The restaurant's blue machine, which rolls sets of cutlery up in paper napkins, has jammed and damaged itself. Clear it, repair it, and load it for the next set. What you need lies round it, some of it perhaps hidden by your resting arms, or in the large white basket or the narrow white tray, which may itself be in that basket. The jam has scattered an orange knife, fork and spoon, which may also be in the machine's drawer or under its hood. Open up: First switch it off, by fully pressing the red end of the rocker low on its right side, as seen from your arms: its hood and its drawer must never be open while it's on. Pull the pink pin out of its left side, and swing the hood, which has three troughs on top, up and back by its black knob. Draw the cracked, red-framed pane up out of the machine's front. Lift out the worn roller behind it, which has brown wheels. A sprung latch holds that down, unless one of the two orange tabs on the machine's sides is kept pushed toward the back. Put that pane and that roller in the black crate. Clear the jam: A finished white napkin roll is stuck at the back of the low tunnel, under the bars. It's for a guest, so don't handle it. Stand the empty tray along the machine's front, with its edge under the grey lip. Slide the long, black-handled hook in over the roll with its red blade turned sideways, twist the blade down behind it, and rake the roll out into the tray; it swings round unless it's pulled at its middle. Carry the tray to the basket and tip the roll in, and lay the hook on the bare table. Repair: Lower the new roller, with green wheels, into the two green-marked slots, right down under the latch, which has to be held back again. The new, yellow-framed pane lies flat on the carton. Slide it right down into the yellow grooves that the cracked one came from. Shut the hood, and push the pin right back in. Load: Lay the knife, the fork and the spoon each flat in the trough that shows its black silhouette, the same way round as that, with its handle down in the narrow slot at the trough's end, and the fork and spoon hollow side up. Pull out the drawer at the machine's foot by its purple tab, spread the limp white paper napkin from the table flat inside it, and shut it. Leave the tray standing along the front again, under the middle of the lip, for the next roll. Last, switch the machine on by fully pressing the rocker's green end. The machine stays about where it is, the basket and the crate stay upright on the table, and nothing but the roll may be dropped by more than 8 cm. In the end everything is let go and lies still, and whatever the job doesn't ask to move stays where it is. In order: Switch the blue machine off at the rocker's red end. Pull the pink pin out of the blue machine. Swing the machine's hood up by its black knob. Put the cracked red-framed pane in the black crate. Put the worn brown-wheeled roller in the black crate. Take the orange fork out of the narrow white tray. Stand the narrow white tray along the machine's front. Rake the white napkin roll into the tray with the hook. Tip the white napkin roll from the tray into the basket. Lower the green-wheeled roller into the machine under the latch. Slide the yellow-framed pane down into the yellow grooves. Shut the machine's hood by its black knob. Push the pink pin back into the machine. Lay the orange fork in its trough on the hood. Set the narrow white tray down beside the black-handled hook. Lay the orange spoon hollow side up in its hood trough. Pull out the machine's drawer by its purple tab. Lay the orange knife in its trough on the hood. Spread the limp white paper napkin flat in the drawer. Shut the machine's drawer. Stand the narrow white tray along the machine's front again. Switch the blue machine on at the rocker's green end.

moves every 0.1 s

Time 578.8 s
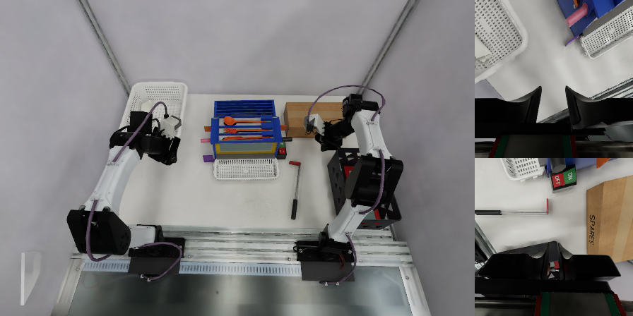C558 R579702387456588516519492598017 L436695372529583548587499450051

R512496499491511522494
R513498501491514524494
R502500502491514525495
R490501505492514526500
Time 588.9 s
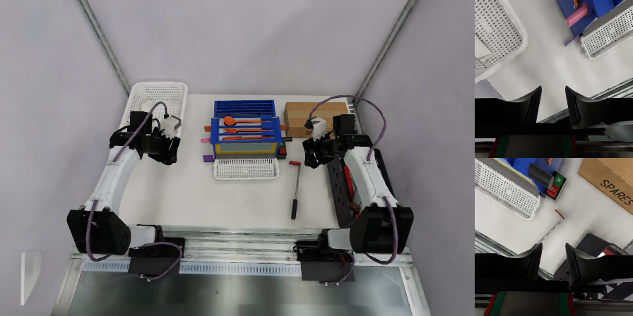C558 R566699373465582545584506554051 L436695372529583548587499450051

R508482500503506494500
R506483502504505496500
R506484504504505497500
R505484505505504498500
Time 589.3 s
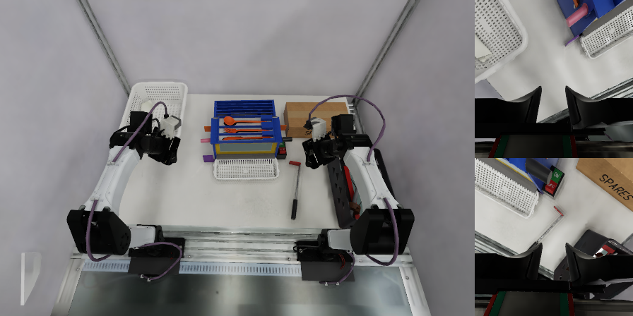C558 R567699371469584544585504552051 L436695372529583548587499450051

R504483505505504498500
R504483505505503499500
R503485505505503499500
R502490503503502499500
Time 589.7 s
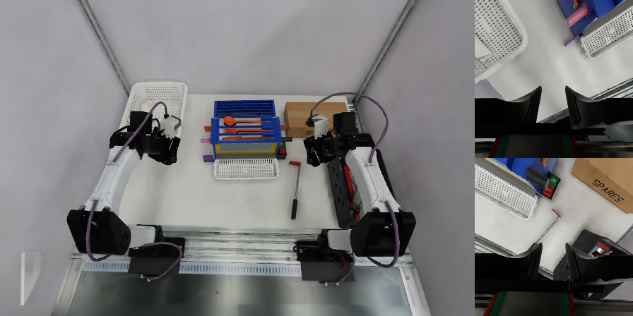C558 R568695372471583548587501550051 L436695372529583548587499450051

R502497501
hold
R500502500
R499502500
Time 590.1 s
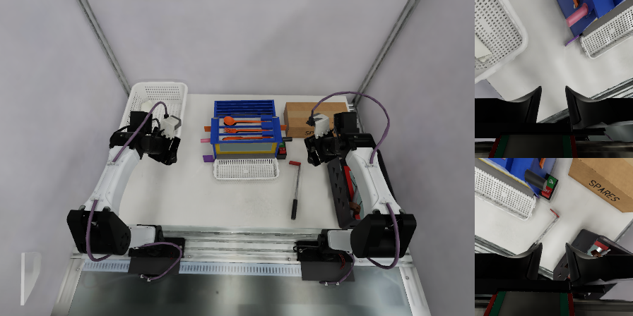C558 R568694373473583549587500549051 L436695372529583548587499450051

R499502500
R499502500
R500502500
hold
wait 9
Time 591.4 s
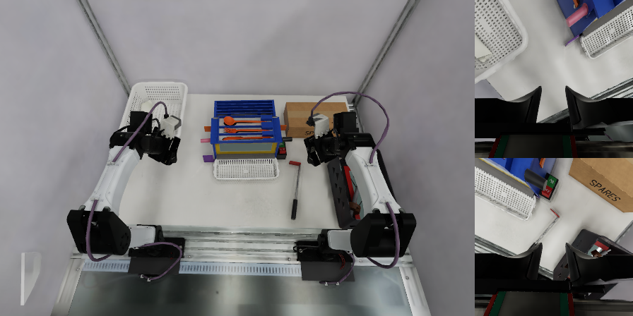C558 R568694373473583549587500549051 L436695372529583548587499450051

hold
hold
hold
hold
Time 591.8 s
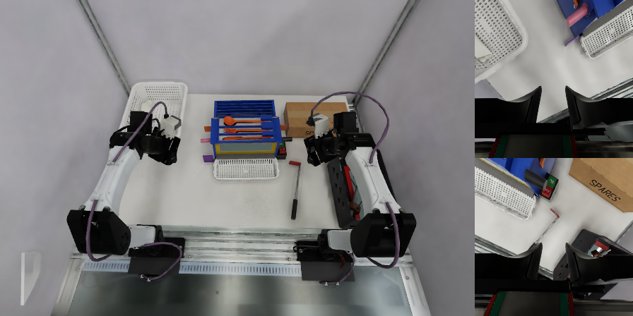C558 R568694373473583549587500549051 L436695372529583548587499450051

hold
hold
hold
hold
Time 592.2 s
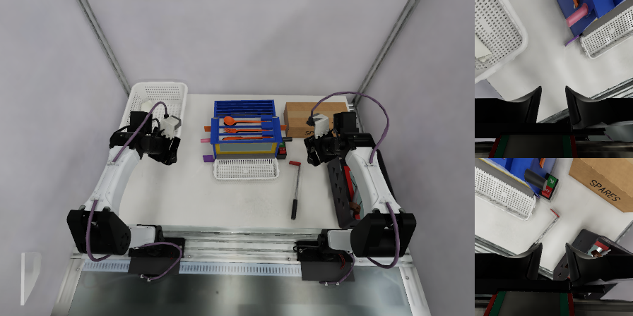C558 R568694373473583549587500549051 L436695372529583548587499450051

done
